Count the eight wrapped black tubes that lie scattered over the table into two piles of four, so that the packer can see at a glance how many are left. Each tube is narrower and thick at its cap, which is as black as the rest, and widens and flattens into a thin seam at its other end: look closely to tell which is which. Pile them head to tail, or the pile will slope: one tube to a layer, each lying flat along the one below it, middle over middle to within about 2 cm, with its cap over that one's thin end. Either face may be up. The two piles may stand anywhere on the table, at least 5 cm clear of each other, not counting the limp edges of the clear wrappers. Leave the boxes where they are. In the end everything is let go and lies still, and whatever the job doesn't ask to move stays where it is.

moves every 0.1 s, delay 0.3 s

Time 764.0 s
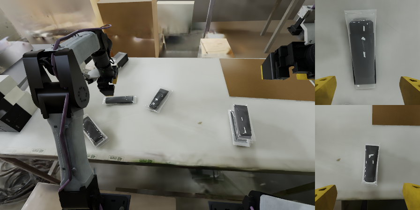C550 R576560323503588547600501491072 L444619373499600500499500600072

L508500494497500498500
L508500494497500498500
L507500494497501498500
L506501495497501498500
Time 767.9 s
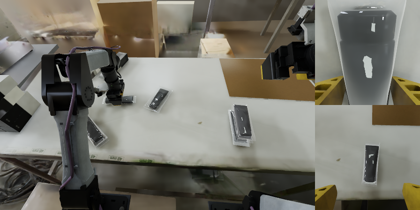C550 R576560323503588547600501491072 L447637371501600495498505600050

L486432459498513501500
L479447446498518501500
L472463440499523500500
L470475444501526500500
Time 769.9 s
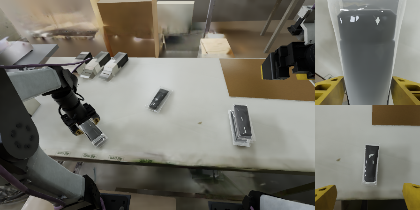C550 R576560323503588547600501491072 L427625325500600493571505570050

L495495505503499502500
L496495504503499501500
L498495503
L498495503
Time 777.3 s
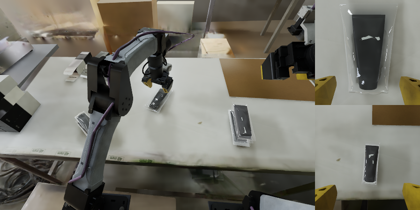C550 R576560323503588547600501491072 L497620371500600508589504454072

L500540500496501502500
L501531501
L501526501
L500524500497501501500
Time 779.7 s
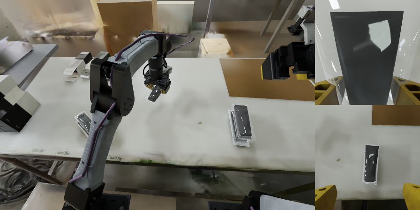C550 R576560323503588547600501491072 L496618369499600506589504454050

L437490459493467504500
L446487465500469502500
L444481467506467501500
L439477469511464501500
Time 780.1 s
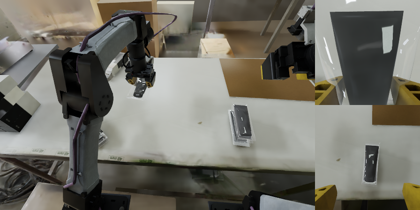C550 R576560323503588547600501491072 L479605359496600499598504479050

L430479467512459502500
L425482464512457503500
L423489461511456503500
L423493460510456503500
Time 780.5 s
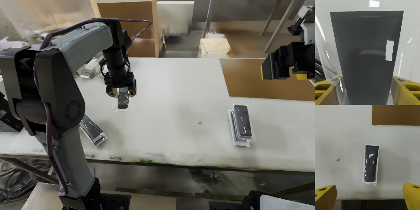C550 R576560323503588547600501491072 L461605346495600494599506511050

L435508467509463503500
L447521474508470503500
L467531486507481503500
L479532496507488503500
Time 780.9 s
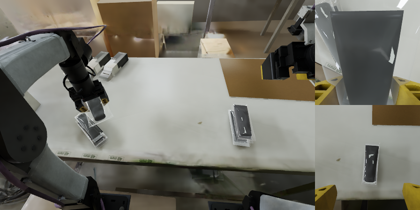C550 R576560323503588547600501491072 L437604332496600497585505553050

L487522505508493504500
L490514508509495504500
L491504508508496504500
L492499505506496503500
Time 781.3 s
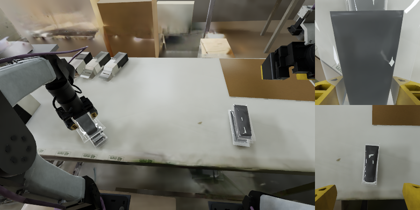C550 R576560323503588547600501491072 L427616325496600495573506568050

L493495503505496503500
L493494501504496503500
L494494499503496502500
L494495498502496502500
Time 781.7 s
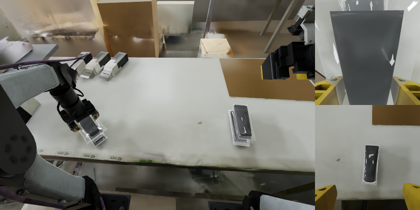C550 R576560323503588547600501491072 L427620327495600500573504568050

L495494498502497502500
L496495499502498502500
L498496499
L499498500
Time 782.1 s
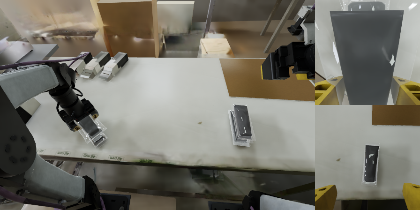C550 R576560323503588547600501491072 L426620327494600501572503570050

hold
hold
hold
L500504500
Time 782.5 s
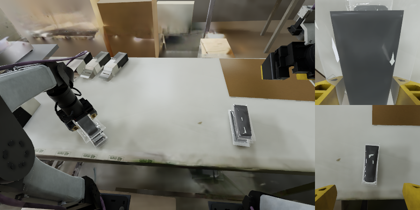C550 R576560323503588547600501491072 L425619327493600502570503571050

L500508500
L500510500
L500511500
L500509502
L500508502
L500507502500501500523
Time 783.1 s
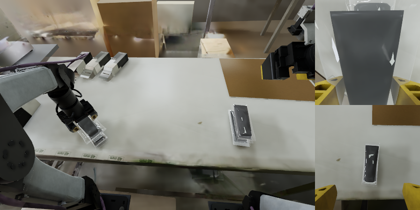C550 R576560323503588547600501491072 L425620326493600502570503571050

L500506501499501500522
L500493500499501500514
L500481500
L502457496
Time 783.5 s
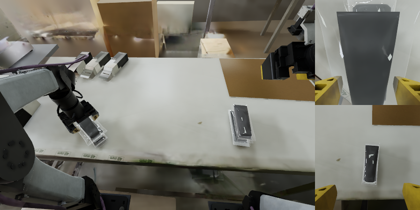C550 R576560323503588547600501491072 L425621327493600503570503571064

L503436492
L507434479
L511443467496501499500
L513465461493501498500
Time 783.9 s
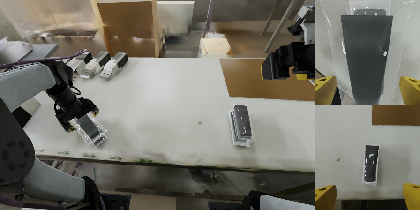C550 R576560323503588547600501491072 L425615328492600504570503571071

L512479466492501497500
L508490477493501498500
L505494488496501498500
L503496495
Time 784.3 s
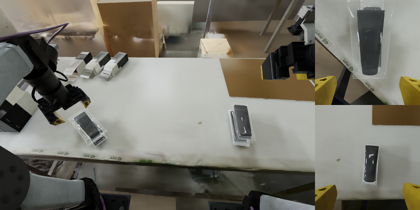C550 R576560323503588547600501491072 L426597322491599507570501571071

L502496498
L502496499
L502496499
L502496499
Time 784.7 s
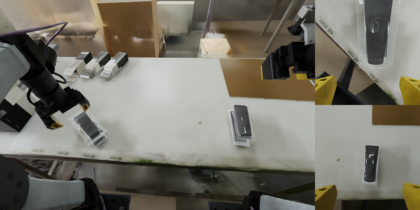C550 R576560323503588547600501491072 L427596318492600503570503571071

L502497500
L502499500
hold
hold
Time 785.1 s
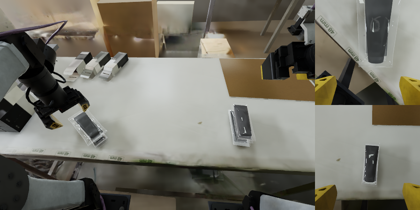C550 R576560323503588547600501491072 L427595318492600503570503571071

hold
hold
hold
hold
hold
